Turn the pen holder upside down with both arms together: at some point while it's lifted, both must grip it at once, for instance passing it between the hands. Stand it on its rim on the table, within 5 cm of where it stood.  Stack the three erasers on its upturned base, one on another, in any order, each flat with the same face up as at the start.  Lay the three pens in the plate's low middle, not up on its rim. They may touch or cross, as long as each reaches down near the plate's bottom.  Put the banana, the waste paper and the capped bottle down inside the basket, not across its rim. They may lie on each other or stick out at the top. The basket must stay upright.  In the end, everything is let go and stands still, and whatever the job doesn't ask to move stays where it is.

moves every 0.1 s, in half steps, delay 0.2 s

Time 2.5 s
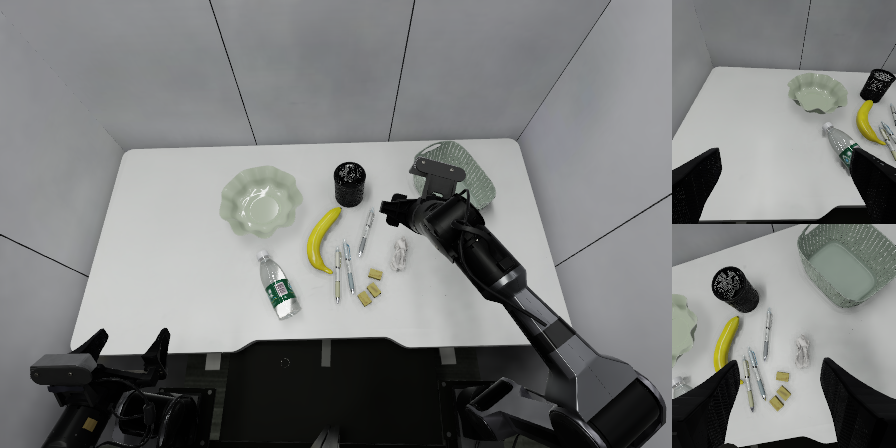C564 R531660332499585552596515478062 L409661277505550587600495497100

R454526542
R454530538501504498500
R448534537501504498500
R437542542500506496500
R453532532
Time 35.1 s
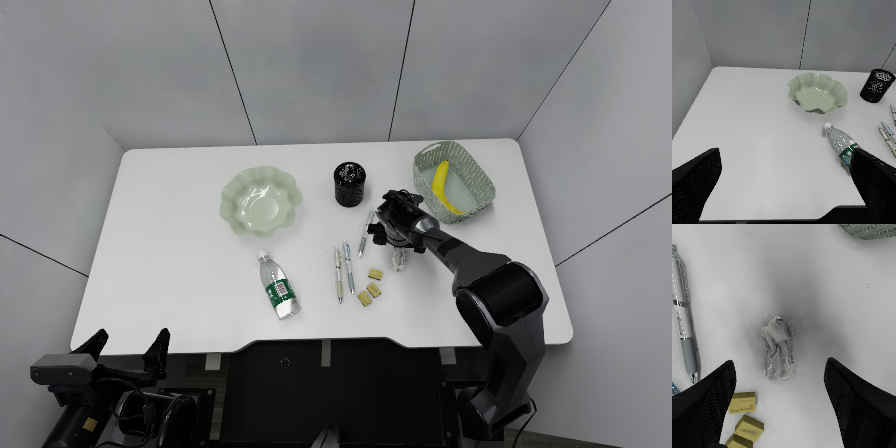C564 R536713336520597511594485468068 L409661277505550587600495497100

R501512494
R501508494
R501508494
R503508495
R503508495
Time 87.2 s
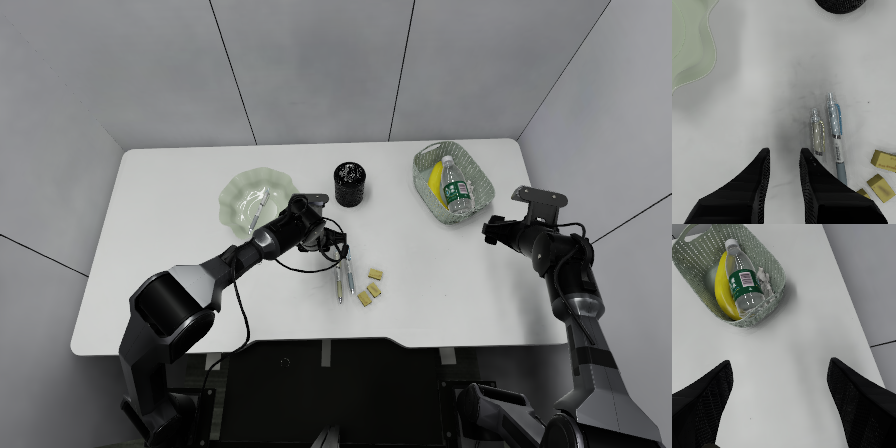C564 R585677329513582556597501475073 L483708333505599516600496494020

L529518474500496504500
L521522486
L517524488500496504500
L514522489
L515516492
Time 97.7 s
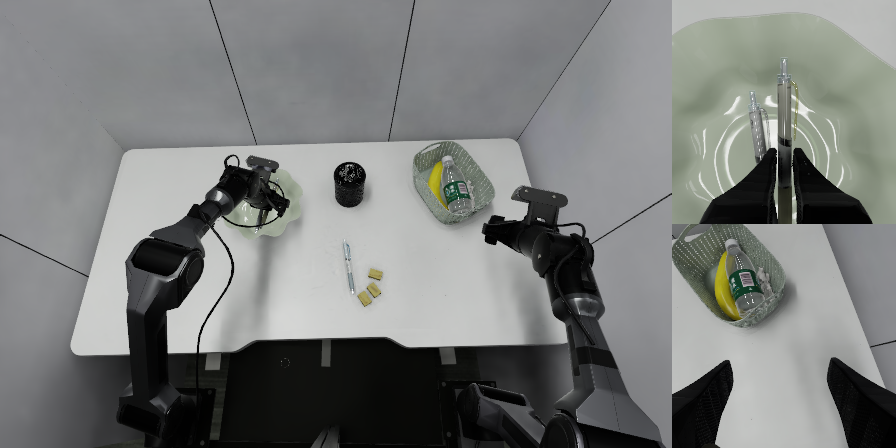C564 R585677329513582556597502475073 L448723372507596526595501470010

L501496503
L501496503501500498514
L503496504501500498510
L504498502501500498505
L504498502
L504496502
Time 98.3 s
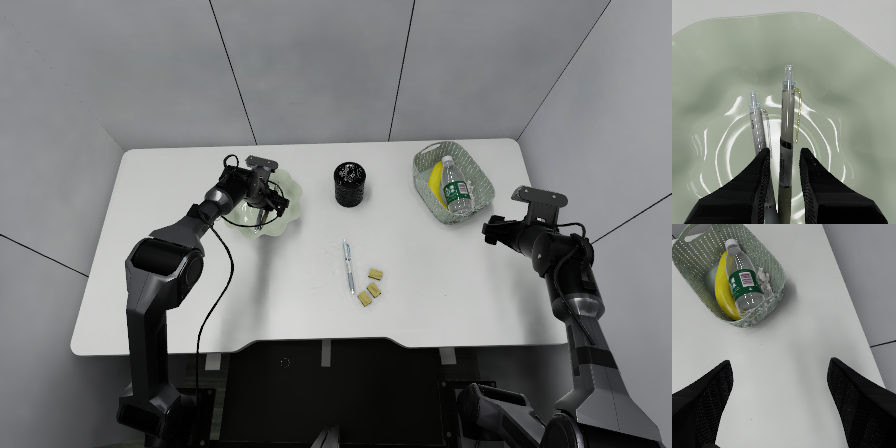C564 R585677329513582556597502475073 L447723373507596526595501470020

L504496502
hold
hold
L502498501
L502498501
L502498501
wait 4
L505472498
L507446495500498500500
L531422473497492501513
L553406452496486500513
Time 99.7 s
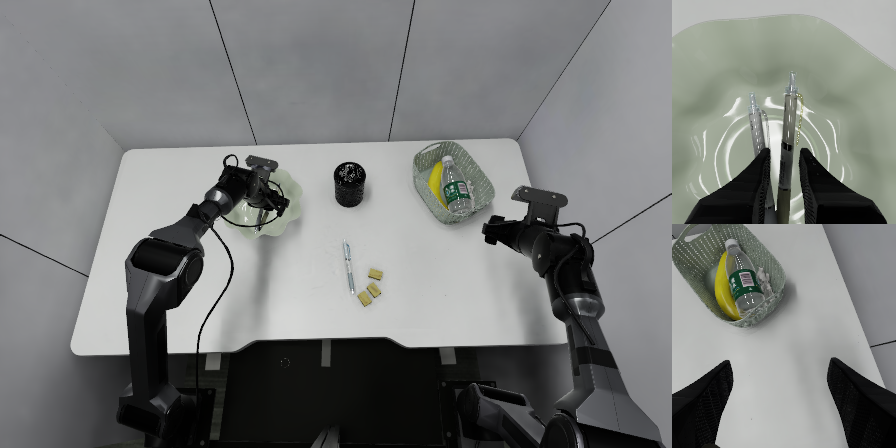C564 R585677329513582556597502475073 L448723373508596526595500470020

L571422439496482500508
L573444434497484501500
L568462435496484503500
L561478432496484504500
L559486431494484504500
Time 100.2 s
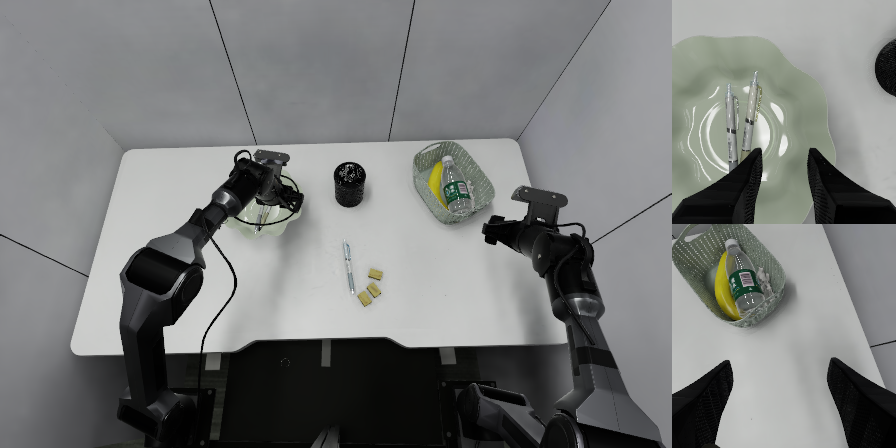C564 R585677329513582556597502475073 L459708365507596527598499479033

L559488431496484504500
L561492432496484503500
L561496432498484504500
L561498432498484504500
L560502434498484504500
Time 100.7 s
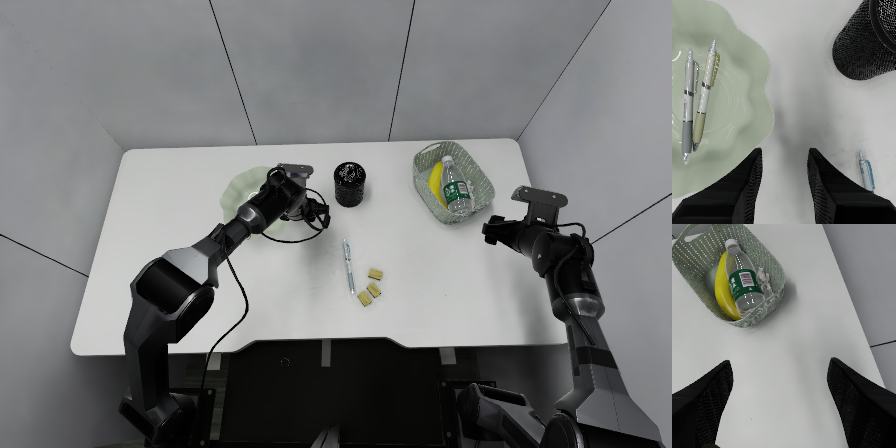C564 R585677329513582556597502475073 L474705353504596526599499488033

L557506435500484504500
L557510435500484504500
L556522436500484504500
L554532437500484504500
L550532444502484505500
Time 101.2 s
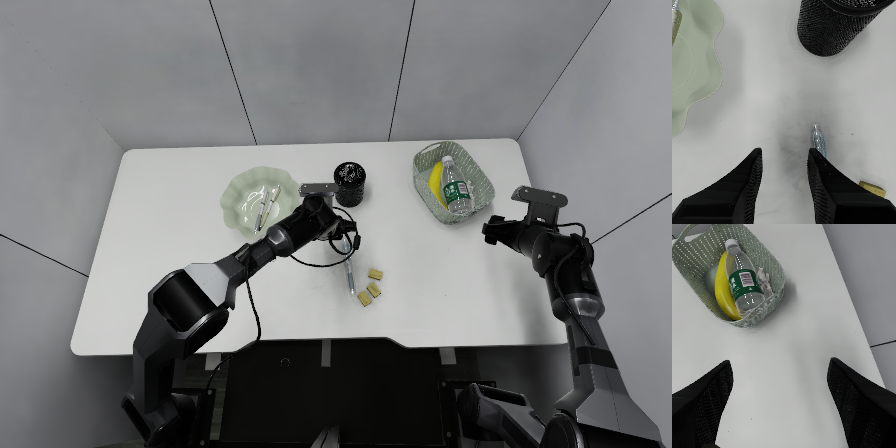C564 R585677329513582556597502475073 L488705341503596528600498497033

L533524461502486505500
L522526473503490504500
L513528482503492504500
L512528486503492504500
L510530485503494504500
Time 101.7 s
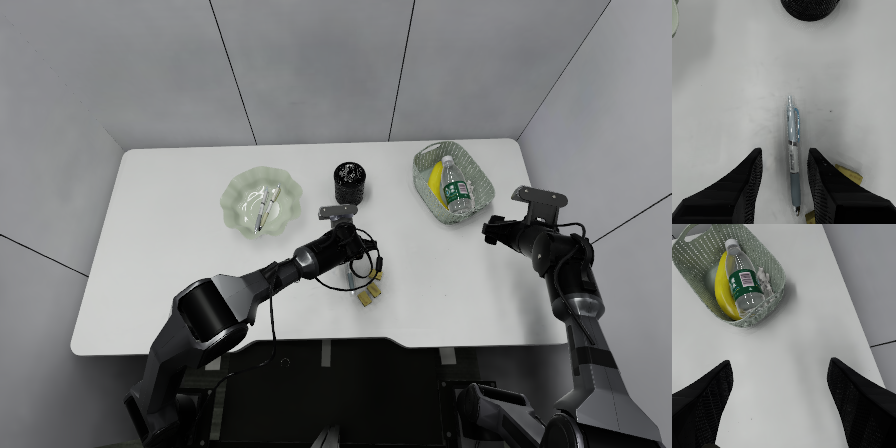C564 R585677329513582556597502475073 L497711332500596529600498505033

L511526487
L510522489
L505520489501498503500
L505520489
L505520489503496504500
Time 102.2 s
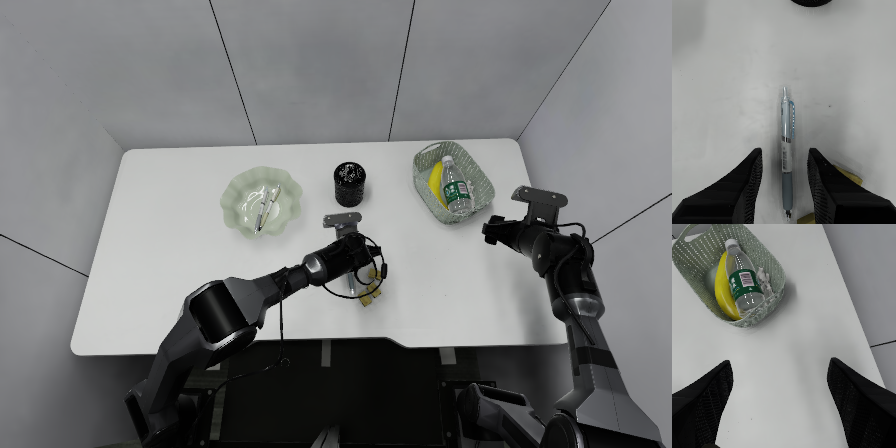C564 R585677329513582556597502475073 L500716330499596530600499509033

L505518489
L502512492
L499508493
L497506496
L496506496
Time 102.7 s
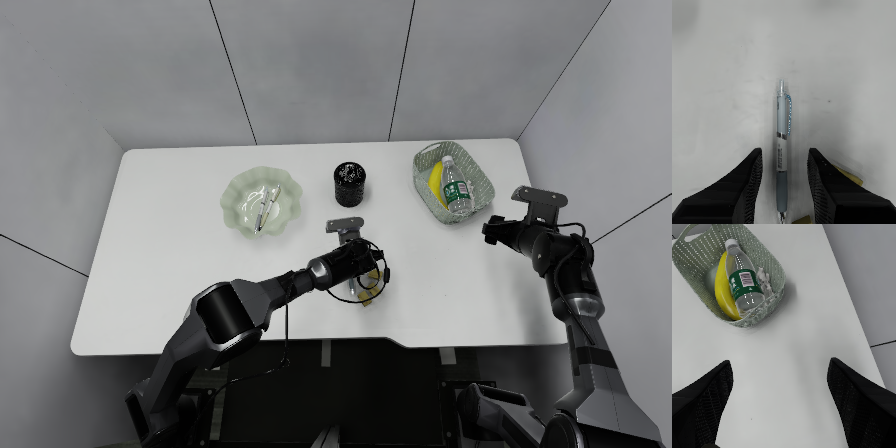C564 R585677329513582556597502475073 L501718329498595530599499511033

L496506496
L496506496
L496506496
L496506496
L496506496
L496506496
L496506496
L496504494
L497502496
hold
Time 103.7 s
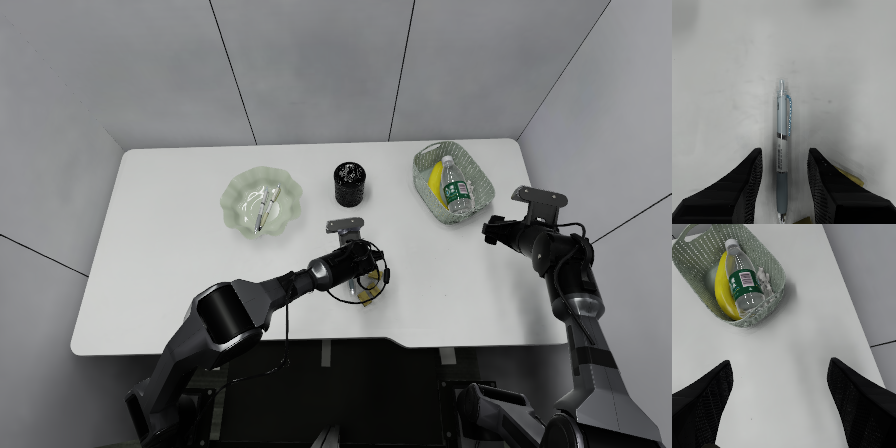C564 R585677329513582556597502475073 L501719329497595531599499510033

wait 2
L498516499
L497530501
L497536501
L499532502
L501524503
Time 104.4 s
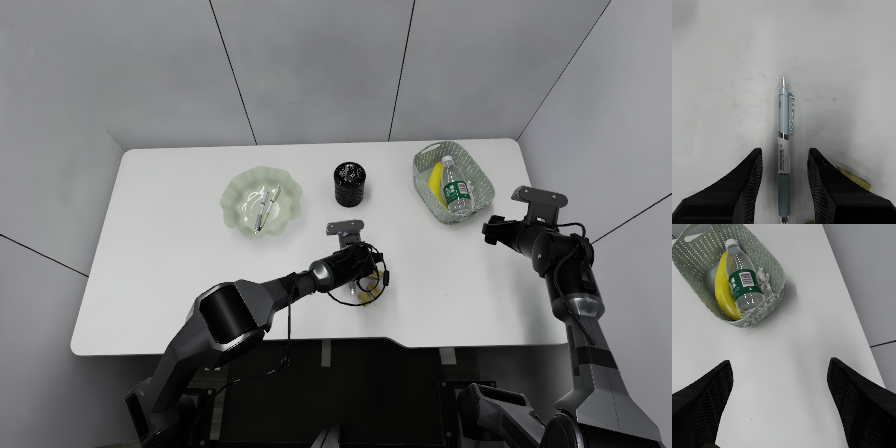C564 R585677329513582556597502475073 L500722328496595531599501510033

L501520503
L501518503
L501518503
L501518503
L499518502
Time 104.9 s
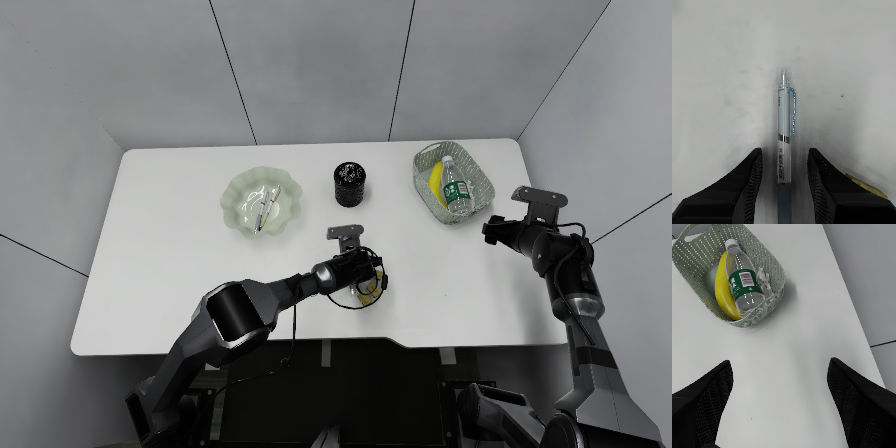C564 R585677329513582556597502475073 L501726328496595531599501510033

L498512504
L498506504
hold
hold
hold
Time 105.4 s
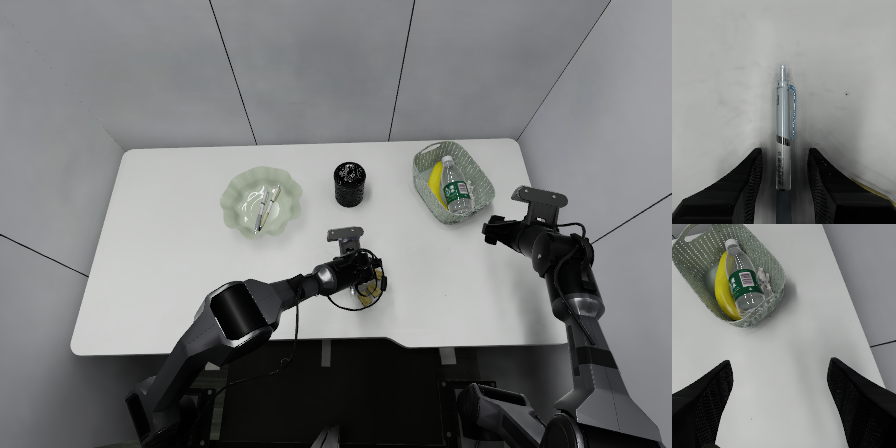C564 R585677329513582556597502475073 L501729328497595531599500510033

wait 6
L500502500500500500495
L500502500500500500495
L500502500500500500490
L500500500498500499490
L501500498498500499490
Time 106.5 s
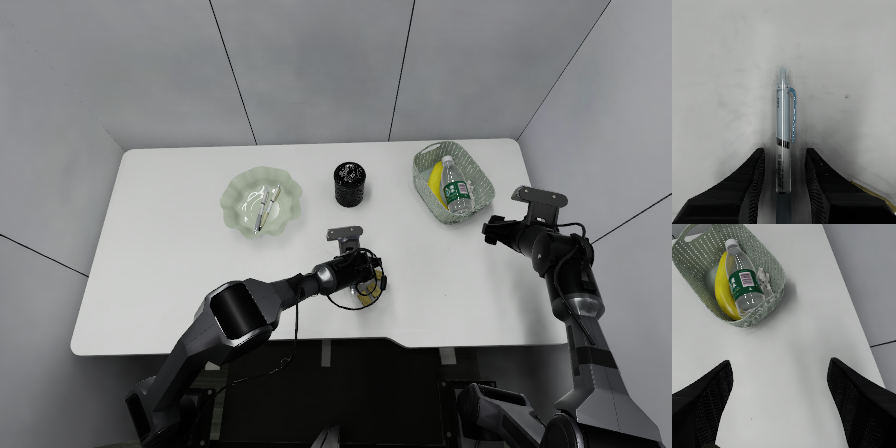C564 R585677329513582556597502475073 L500729329497595531599500510025

L501502498500500500490
L502502496500500500491
L502502496498500499493
L503502495498500499495
L502502496499502502495
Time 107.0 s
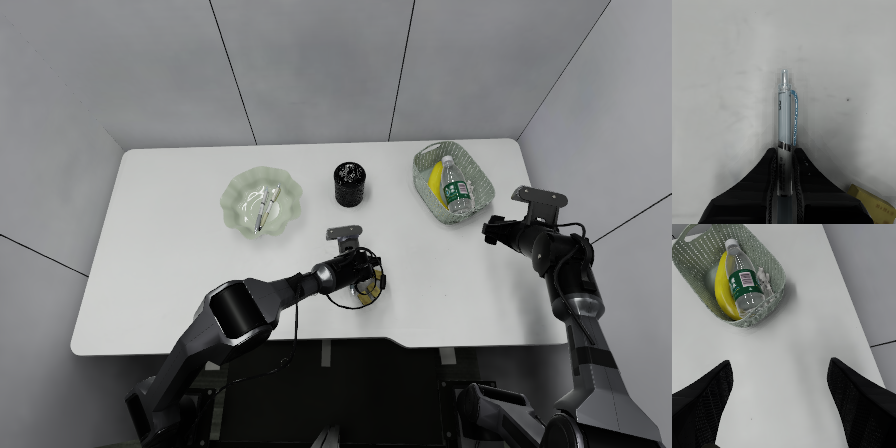C564 R585677329513582556597502475073 L500729329497595531599500511011

L502500496499502502495
L501474494497502501505
L500446496
L493410501
L484374510497504501500
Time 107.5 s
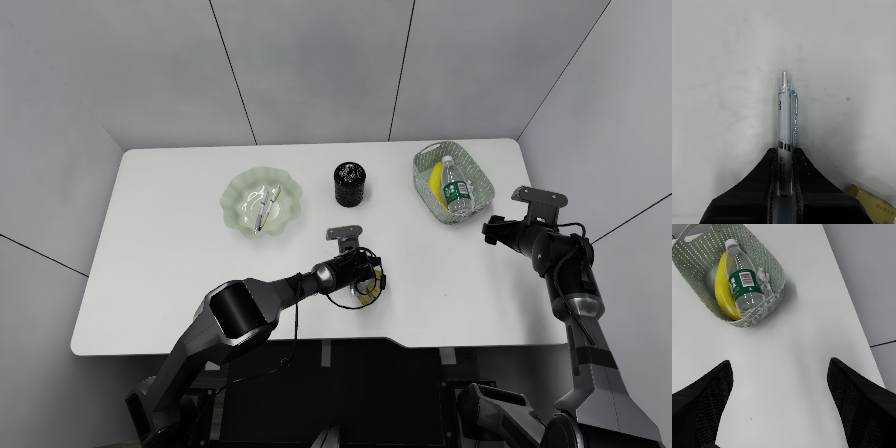C564 R585677329513582556597502475073 L500728329497595531599500510010

L465382525497508501500
L449406535495512502500
L437432540494514504500
L432450542492514503500
L432458542492514503500
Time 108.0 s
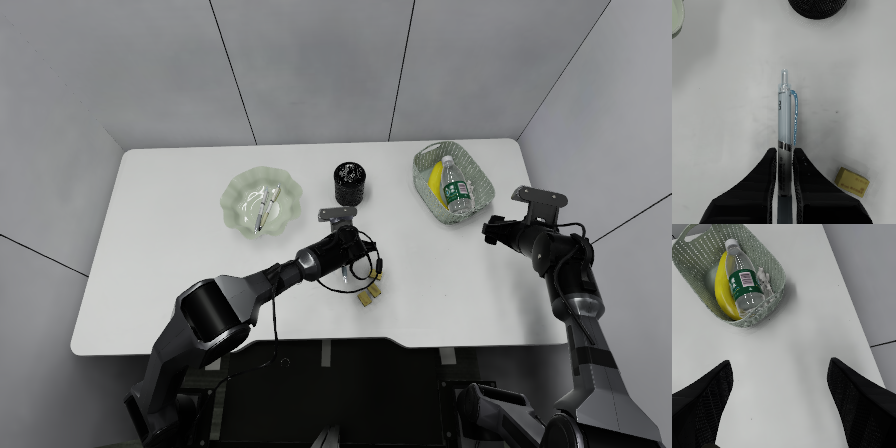C564 R585677329513582556597502475073 L493710334497596528600501505010

L430464541492514503500
L429472540492516503500
L427478539492516503500
L427480539495516502500
L429484540495516502500
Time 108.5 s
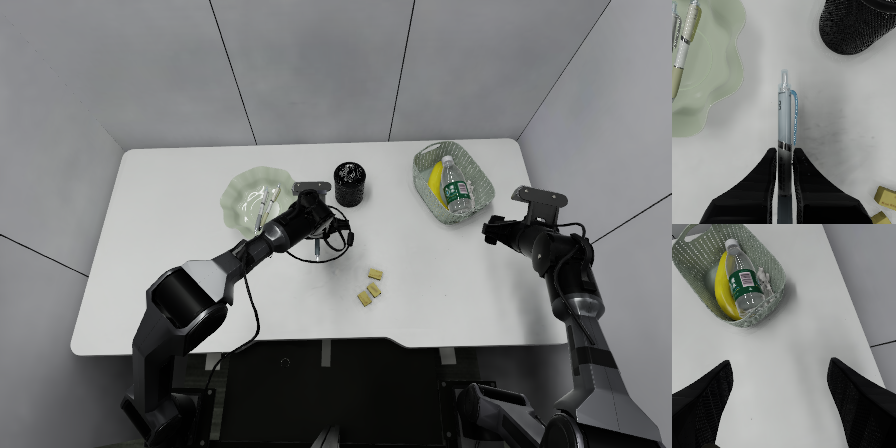C564 R585677329513582556597502475073 L479706345498597524600503497010

L428486542496516500500
L430488541494516499500
L433492545495516497500
L437494547497516496500
L436496548497516496500
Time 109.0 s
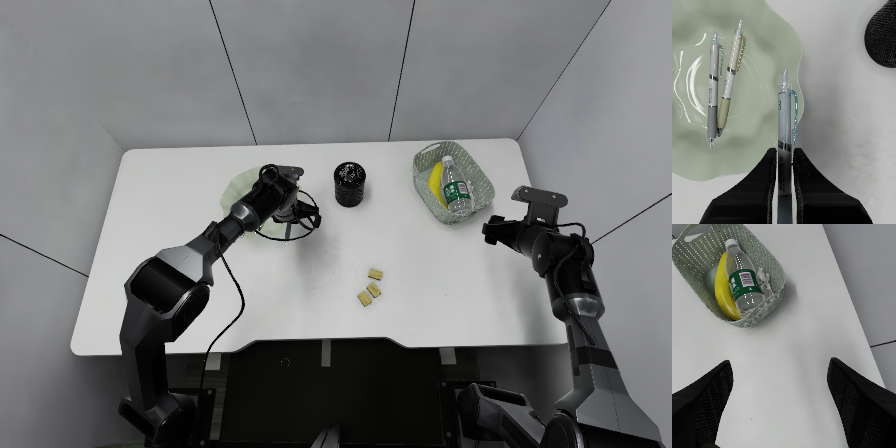C564 R585677329513582556597502475073 L463706353498598520599504489010

L437506549499516497500
L439512550499518497500
L442514549499518497500
L452524547502516496500
L462528541503514495500
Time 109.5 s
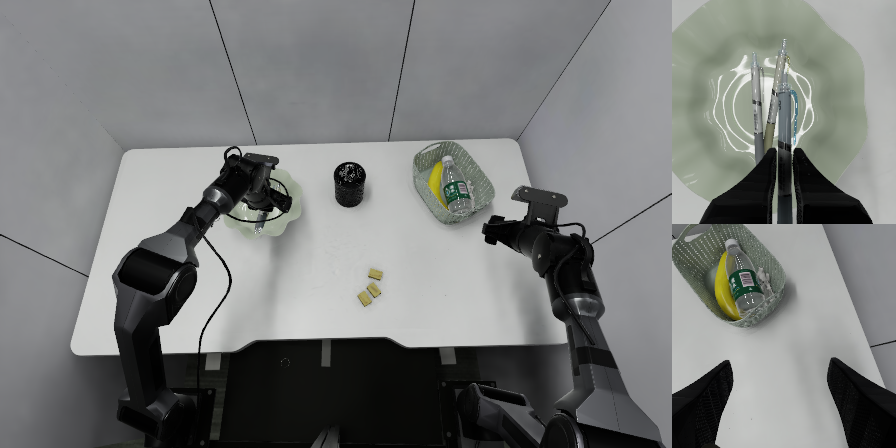C564 R585677329513582556597502475073 L448709362501599516598503480010

L473530536504512496500
L482524531504512496500
L491514527504510496500
L499508520504506496500
L505506516506504496500
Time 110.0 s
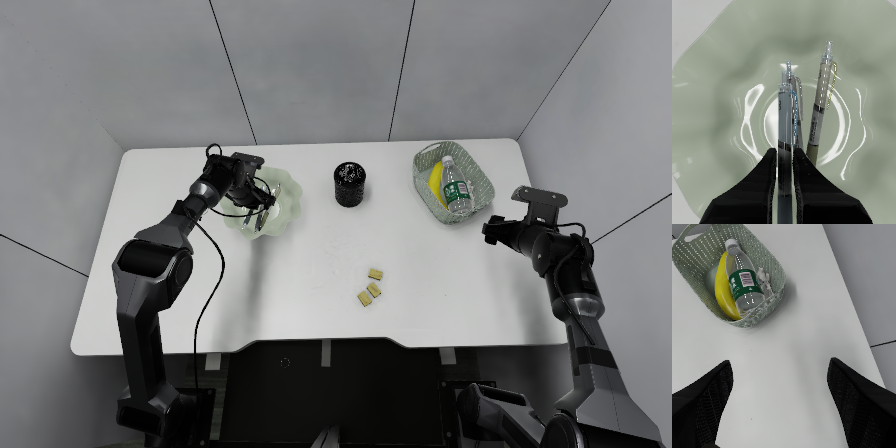C564 R585677329513582556597502475073 L439718368503599515596501473010

L509506513506504496500
L510508512504504496500
L508510506
L507512504
L508512502
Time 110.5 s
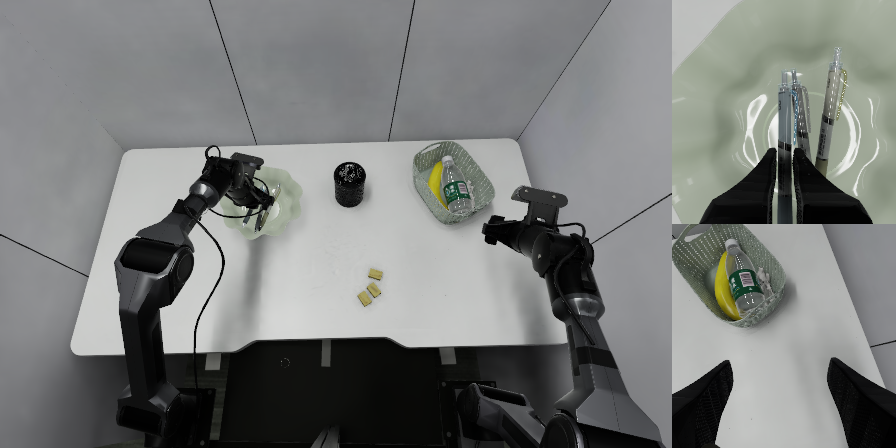C564 R585677329513582556597502475073 L438721371504599517596501471010

L506508501
L507504499
L507500499
L507498499
L506498501
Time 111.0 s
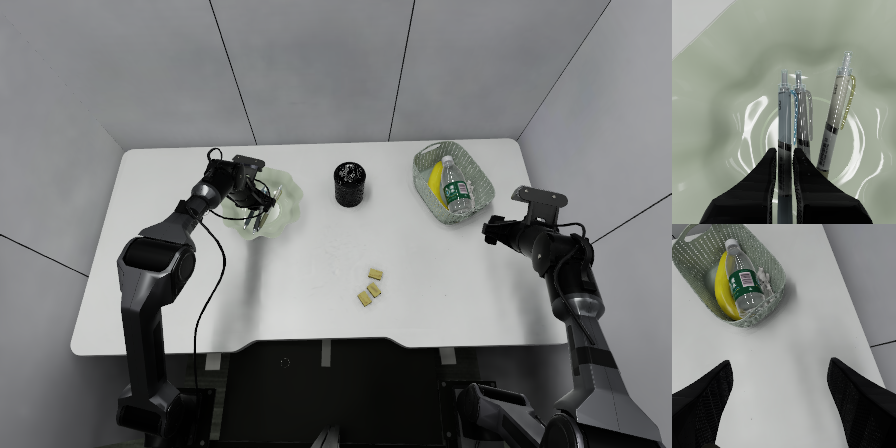C564 R585677329513582556597502475073 L438723371504598517596501471010

L506498501
L507498499
L507498499
L507496499
L506496501
L507498499
L507496499
L507496499
L506498501501502498514
L506498501501502498510
L506496501501502498505
L506496501
L506496501
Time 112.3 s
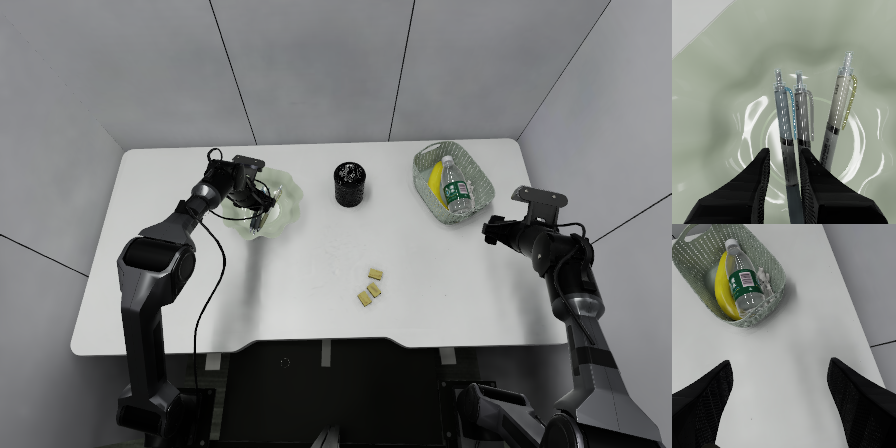C564 R585677329513582556597502475073 L438723371504598517596501471020

L506496501
L506496501
L506496501
L504496500
L504496500
L502496501
hold
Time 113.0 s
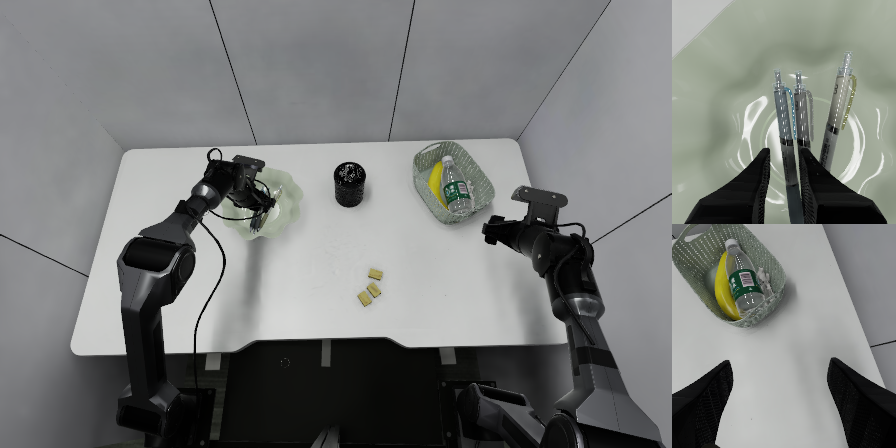C564 R585677329513582556597502475073 L438723371505598517596500471020

L502496501
L502496501
hold
L503496499
L502496501
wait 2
R492472503501498498500 L500468496
R486442506 L496440489505498498500
R461440516503494499527 L489422472508496497520
R439452523504490497527 L483414458513494497520
R426466528504488497514 L478418454515492496511
R447478521502492496500 L484440470513492497500
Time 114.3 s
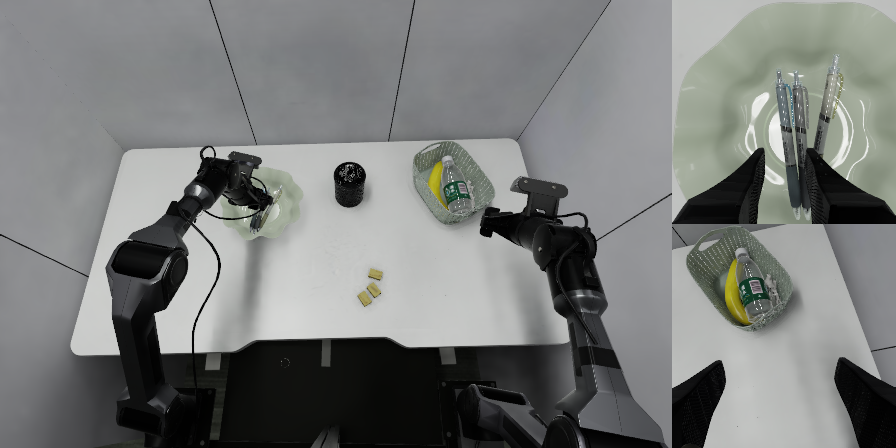C564 R581671332512582557597502477092 L438715368506598520596500471033

R445490524502494496500 L482442469515492496500
R439502528504492497500 L477440462515492496500
R425506534504490497500 L473432451517492497500
R443500530505492498500 L478442467514494498500
R443500534507492499500 L479444465515492496500
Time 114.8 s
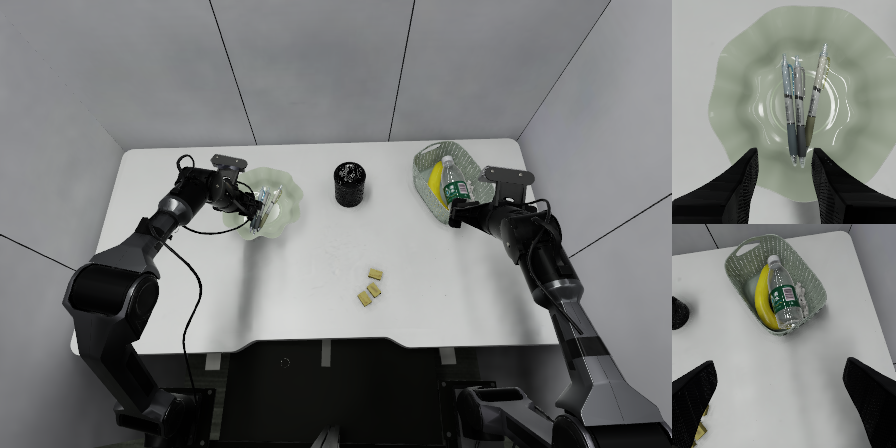C564 R567670337509581558599501484099 L435703359508596528597500475039

R437504538507492499500 L476442459517492497500
R425508543510490498500 L471436450519492498500
R443504534507492499500 L476448463516494499500
R443504534509490500500 L477448462514494498500
R437508538509490500500 L474448454515492496500
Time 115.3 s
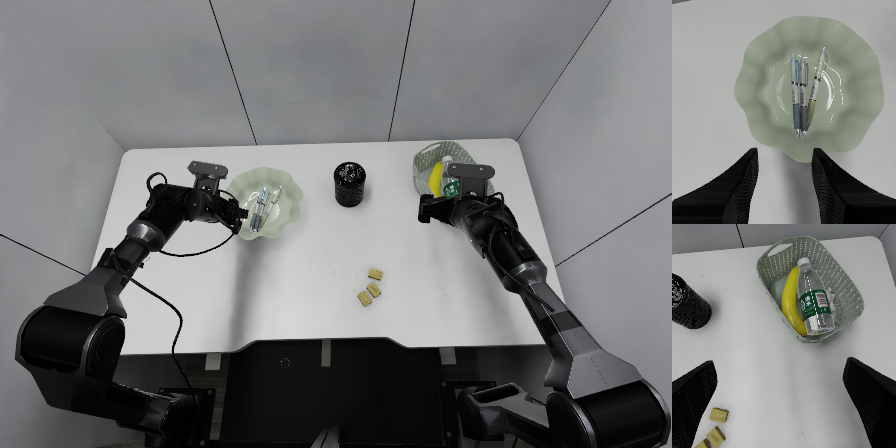C564 R554673342505580560599501490099 L430691350508592538598500479039

R423512542510488498500 L469440445517490497500
R440508535509490500500 L476452459514492498500
R442508536509490500500 L474462458514494498500
R437512540509490500500 L471472450514494498500
R424516545511488501500 L466472438516494499500
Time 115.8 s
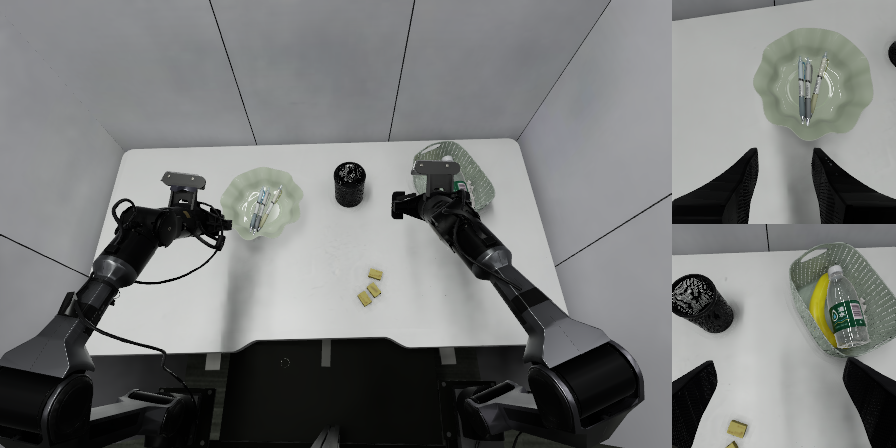C564 R542678348502578562600501497099 L426681340508588547599500483039

R440512535509490500500 L476476454513496500500
R442512536509490500500 L487484478509498500500
R438516539509488500500 L496490496
R429520545511486501500 L497494501
R442514536508490502500 L499494502
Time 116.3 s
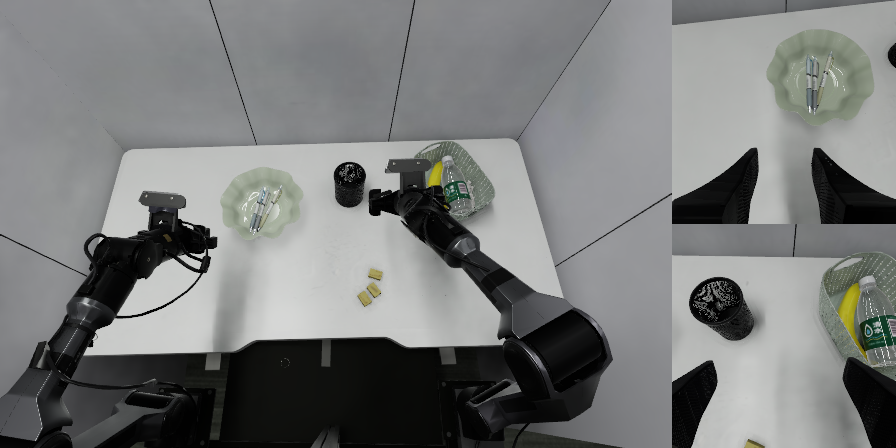C564 R530684355498577564600501503099 L421678331507584553599500486039

R442516536508490502500 L499494502
R439520541510488503500 L499494502
R434526543510486503500 L499494502
R446520536508488502500 L499494502
R456518534508490502500 L499494502
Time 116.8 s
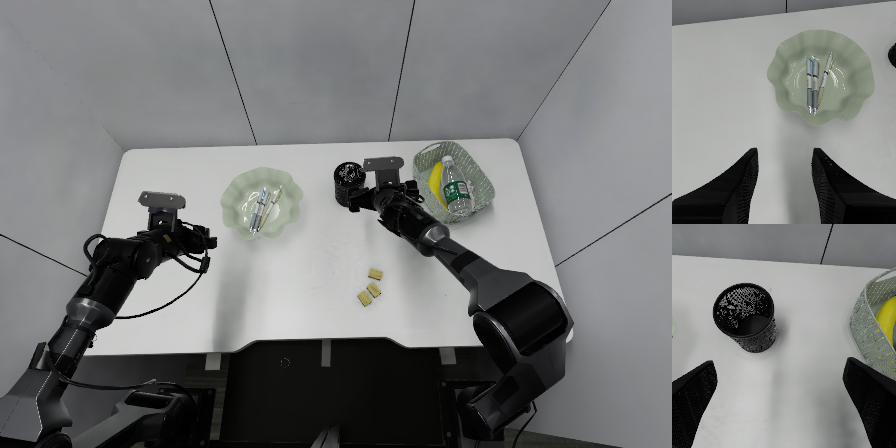C564 R519691362492575566599501510099 L421678331507584553599501486039

R466516532508492502500 L499494502
R470514530508494502500 L499496502
R474512525506494501500
R476506522506494501500
R478502518506494501500
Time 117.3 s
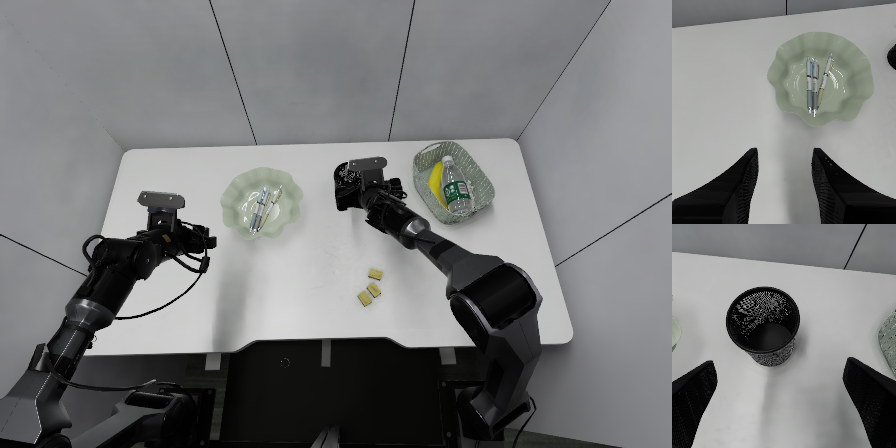C564 R512698368489573567599502515099 L421677331507584554599501486039

R480498517506496501500
R481498515504496500500
R481498515504496500500
R481498515504496500500
R485496513504496500500
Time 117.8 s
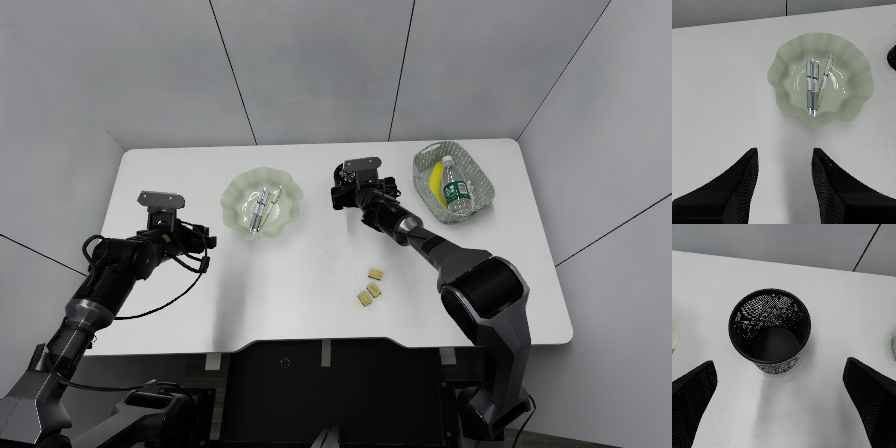C564 R510701371487572568599502517099 L421677331507584554599501486039

R487492507504496500500
R490488506504496500500
R491486504
R491486504
R491488504
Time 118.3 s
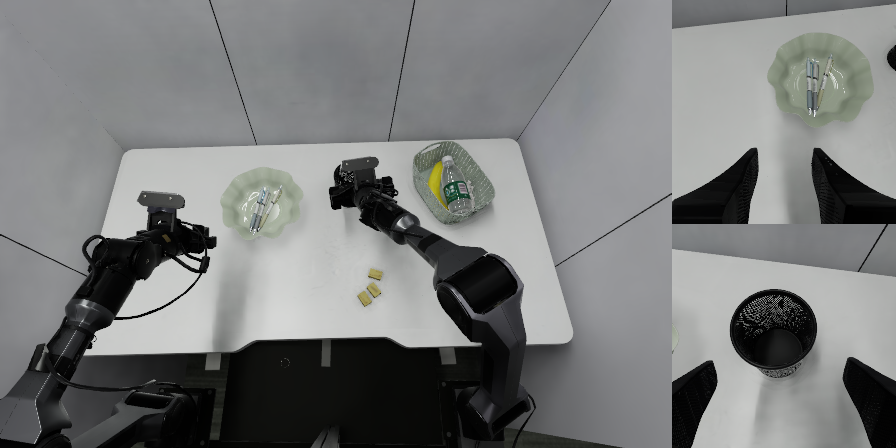C564 R509702372487572568598502518099 L421677331507584554599501486039

R493488505
R491486504
R491486504
R493488505
R493488505
R493488505
R491488504
R493488505
R494490504
R495490502
R495492502
R495490502
R495490502
R495492502
R495492502
R495492502
R495490502
R495492502
R495492502
R487510522
R481524538
R484524537
R490526533
R493522532
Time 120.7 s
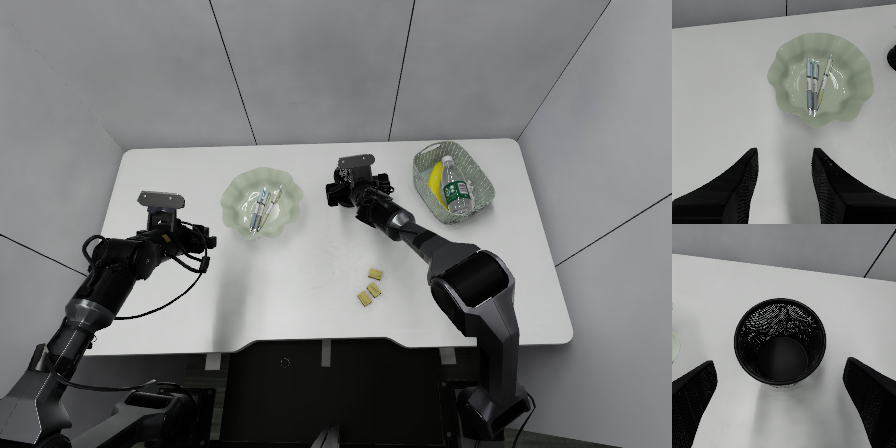C564 R506704376486572568598502518099 L421677331507584554599501486039

R494518530
R499514524
R501510521
R502508519
R500508518
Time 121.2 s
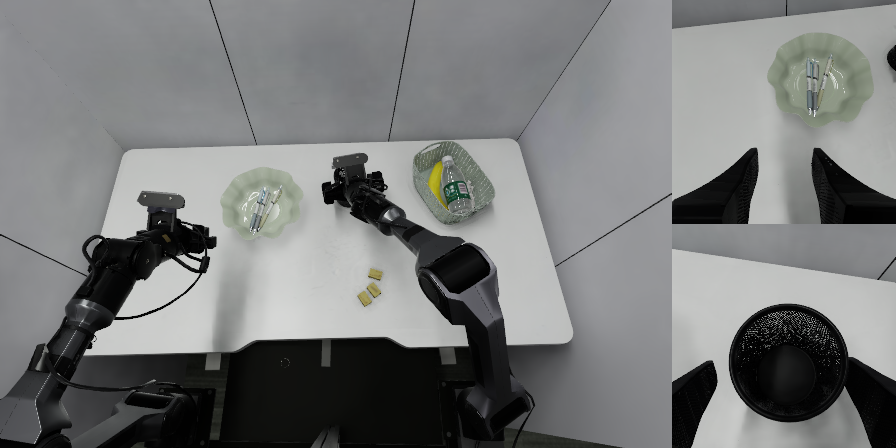C564 R504710380486572568598501520099 L421677331507584554599501486039

R500508518
R502504514
R502504514
R502504514503502504500
R503502513
